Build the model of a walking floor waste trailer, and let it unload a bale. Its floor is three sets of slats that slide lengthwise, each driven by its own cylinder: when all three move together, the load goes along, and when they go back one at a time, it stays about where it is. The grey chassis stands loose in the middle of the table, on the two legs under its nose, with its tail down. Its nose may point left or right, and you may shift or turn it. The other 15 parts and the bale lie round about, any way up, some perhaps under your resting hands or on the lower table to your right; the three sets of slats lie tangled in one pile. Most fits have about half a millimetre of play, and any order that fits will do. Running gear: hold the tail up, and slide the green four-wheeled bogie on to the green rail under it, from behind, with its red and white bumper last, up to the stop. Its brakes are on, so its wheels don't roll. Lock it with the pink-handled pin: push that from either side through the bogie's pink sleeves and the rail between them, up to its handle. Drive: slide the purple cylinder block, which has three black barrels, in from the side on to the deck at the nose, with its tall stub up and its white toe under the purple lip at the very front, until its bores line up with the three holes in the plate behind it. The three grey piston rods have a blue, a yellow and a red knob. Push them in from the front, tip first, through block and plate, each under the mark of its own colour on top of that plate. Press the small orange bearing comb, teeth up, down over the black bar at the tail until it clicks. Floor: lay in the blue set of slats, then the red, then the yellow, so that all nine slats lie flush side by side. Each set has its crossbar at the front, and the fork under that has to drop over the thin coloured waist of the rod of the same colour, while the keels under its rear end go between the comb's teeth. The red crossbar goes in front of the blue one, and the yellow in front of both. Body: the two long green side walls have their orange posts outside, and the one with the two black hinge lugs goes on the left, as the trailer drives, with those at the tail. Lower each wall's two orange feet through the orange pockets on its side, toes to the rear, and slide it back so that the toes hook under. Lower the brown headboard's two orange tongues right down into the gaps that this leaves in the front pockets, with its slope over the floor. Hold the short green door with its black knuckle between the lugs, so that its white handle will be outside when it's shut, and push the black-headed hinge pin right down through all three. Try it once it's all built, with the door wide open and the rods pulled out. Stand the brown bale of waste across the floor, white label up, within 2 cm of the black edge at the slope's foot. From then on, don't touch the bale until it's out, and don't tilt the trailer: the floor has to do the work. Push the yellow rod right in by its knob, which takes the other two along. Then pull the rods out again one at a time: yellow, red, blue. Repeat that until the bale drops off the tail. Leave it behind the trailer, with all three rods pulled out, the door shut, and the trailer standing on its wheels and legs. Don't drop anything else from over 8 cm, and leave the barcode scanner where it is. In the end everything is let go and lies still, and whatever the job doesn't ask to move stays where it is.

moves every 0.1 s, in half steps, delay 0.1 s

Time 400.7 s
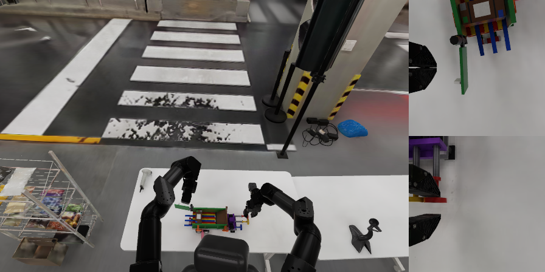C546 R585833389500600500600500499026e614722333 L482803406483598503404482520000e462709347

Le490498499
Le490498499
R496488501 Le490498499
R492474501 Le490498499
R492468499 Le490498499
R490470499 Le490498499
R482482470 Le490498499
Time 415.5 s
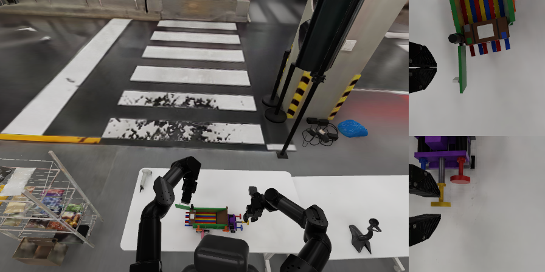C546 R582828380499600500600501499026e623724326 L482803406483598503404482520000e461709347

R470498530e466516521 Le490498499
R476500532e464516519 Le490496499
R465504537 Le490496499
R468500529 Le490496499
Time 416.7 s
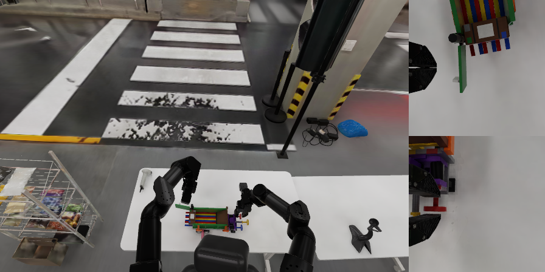C546 R570833388498600500600502499026e610729333 L482803406482598503404482520000e461709347

R538502501 Le490498499
R551502501 Le490498499
R555500503 Le490498499
R551498503 Le490498499
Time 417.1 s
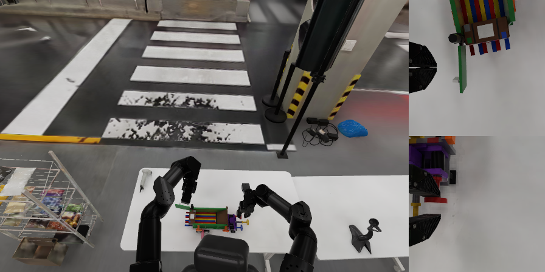C546 R574834388498600500600502499026e612728332 L482803406483598503404482520000e461709347

R543500502 Le490498499
R537500503 Le490498499
R534500501 Le490498499
R537500503 Le490498499
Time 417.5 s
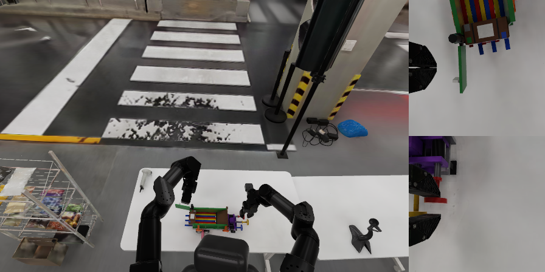C546 R579833388498600500600502499026e614728331 L482803406483598503404482520000e461709347

R537500503 Le490498499
R533500504 Le490498499
R533500504 Le490498499
R531500502 Le490498499
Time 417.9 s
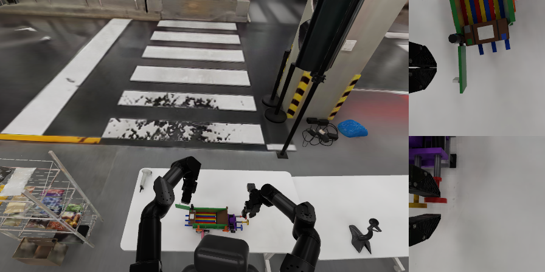C546 R582833388498600500600502499026e615727331 L482803406483598503404482520000e461709347

R529500502 Le490498499
R522500501 Le490498499
R518500502 Le490496499
R516500502 Le490496499
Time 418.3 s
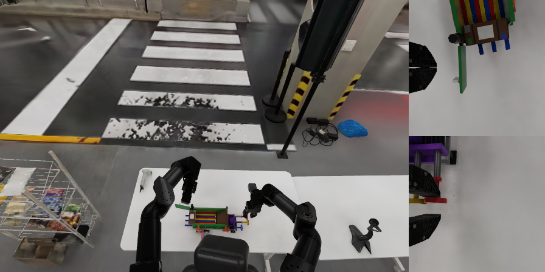C546 R584833388498600500600502499026e615727331 L482803406483598503404482520000e461709347

R516500502 Le490498499
R516500502 Le490498499
R514500502 Le490498499
R510500503 Le490498499
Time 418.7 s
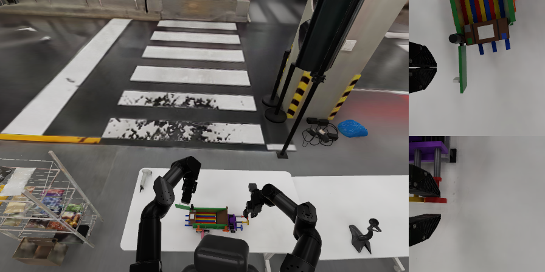C546 R585833388499600500600501499026e616726331 L482803406483598503404482520000e461709347

R506500501 Le490498499
R504500501 Le490498499
Le490498499
Le490498499
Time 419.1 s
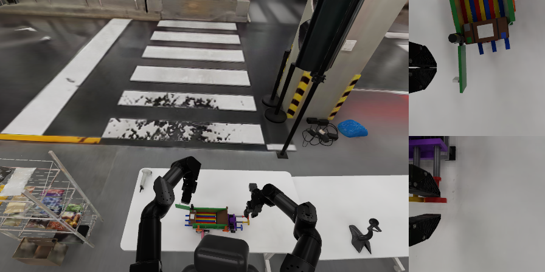C546 R586833388499600500600501499026e616726331 L482803406482598503404482520000e461709347

Le490498499
Le490498499
R496488501 Le490498499
R492474499 Le490498499
R489468495 Le490498499
R485470492 Le490498499
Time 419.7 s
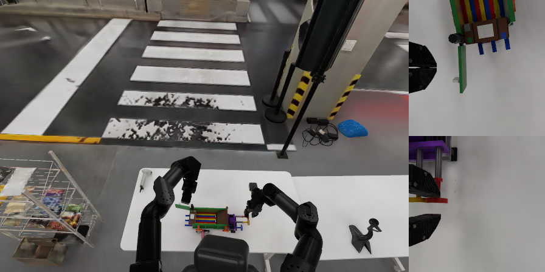C546 R586830388501600500600499498026e617726330 L482803406483598503404482520000e461709347

R466484472 Le490498499
R451494454 Le490498499
R443502439 Le490498499
R443502439 Le490498499
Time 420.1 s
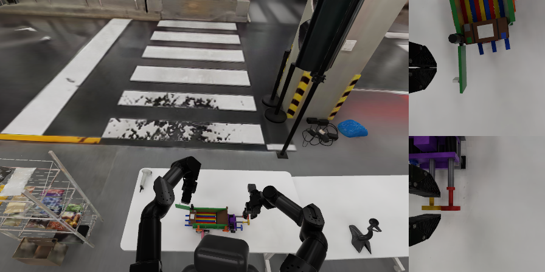C546 R581828382501600501600499498026e622725327 L482803406483598503404482520000e461709347

R444500441 Le490498499
R443500439 Le490498499
R460504461 Le490498499
R477508483 Le490498499
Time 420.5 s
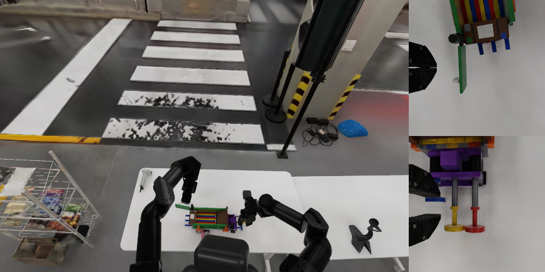C546 R573828372501600501600499498026e625727322 L482803406483598503404482520000e461709347

R490516497 Le490498499
R489526495 Le490498499
R493528493e490522497 Le490498499
R495524493e491520495 Le490498499
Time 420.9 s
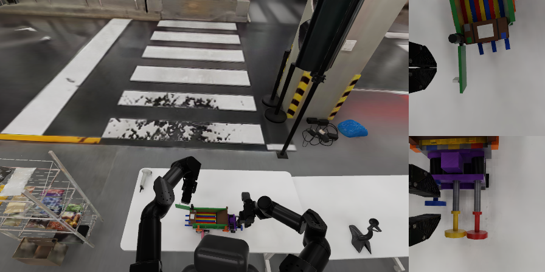C546 R572831371501600501600499498026e624729322 L482803406483598503404482520000e461709347

R497512496 Le490498499
R502502498 Le490498499
R516498498 Le490498499
R528498498 Le490498499
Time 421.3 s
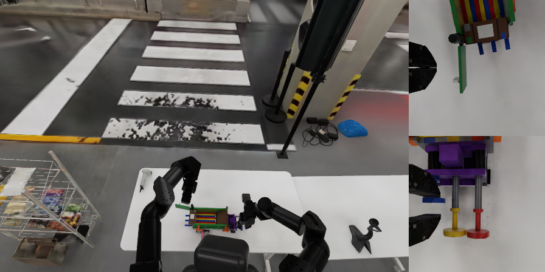C546 R573834370500600500600500499026e624731321 L482803406483598503404482520000e461709347

R536496499 Le490498499
R532496500 Le490498499
R520496501 Le490498499
R514496500 Le490498499
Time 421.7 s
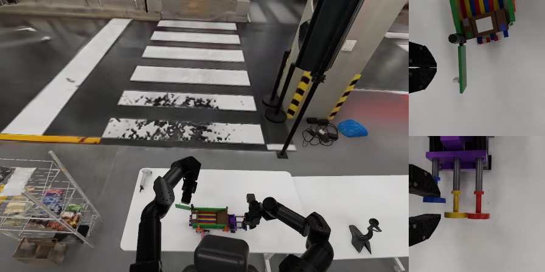C546 R580834370500600500600500499026e627729319 L482803406483598503404482520000e461709347

R512496500 Le490498499
R514498500 Le490498499
R510498501 Le490498499
R508498501 Le490498499
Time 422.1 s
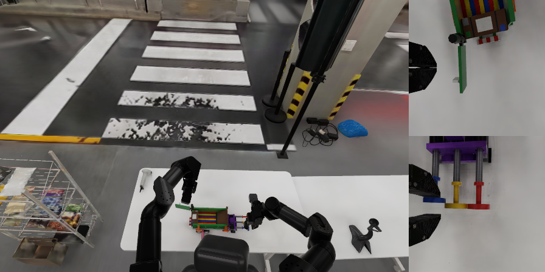C546 R584834370500600500600500499026e628728318 L482803406483598503404482520000e461709347

R508496501 Le490498499
R510496501 Le490498499
R506498501 Le490498499
Le490498499
